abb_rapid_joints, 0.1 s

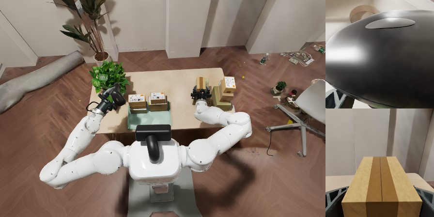R joints -9 -33 -34 -92 87 -32 -44, 594 -320 169, 98 -11 -19, -10 -99 4, 64. L joints 137 -22 -117 -118 -5 -23 9, 444 263 348, 84 -53 11, -21 -50 -84, 50. Camera -199 -46 1256, 49 1 -87, 0 -100 -2
T_ROB_R: MoveAbsJ [-9.0,-32.9,-33.6,-92.2,87.2,-31.7,-43.8], vmax, fine, tool0;
T_ROB_R: g_MoveTo 64.0;
T_ROB_L: MoveAbsJ [137.0,-21.8,-117.0,-117.9,-4.9,-23.3,8.5], vmax, fine, tool0;
T_ROB_L: g_MoveTo 49.9;

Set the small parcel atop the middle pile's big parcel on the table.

T_ROB_R: MoveAbsJ [-2.9,-32.2,-35.8,-100.0,83.2,-19.8,-47.9], vmax, fine, tool0;
T_ROB_R: g_MoveTo 23.5;
T_ROB_L: g_MoveTo 4.6;
